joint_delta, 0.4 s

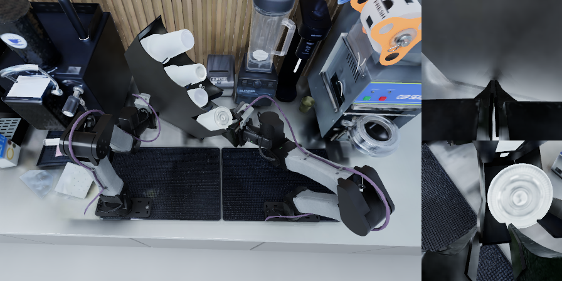R joints 34 65 27 20 -21 -5, 260 -67 152, 54 79 -29, 82 -57 -2, 36. L joints -5 100 24 60 13 -1, 397 236 58, 91 -31 -27, -30 -95 7, 0. Camera -200 -10 892, 49 1 -87, 3 -100 1

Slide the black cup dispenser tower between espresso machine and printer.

R601484494496636531464 L524553585483578486500
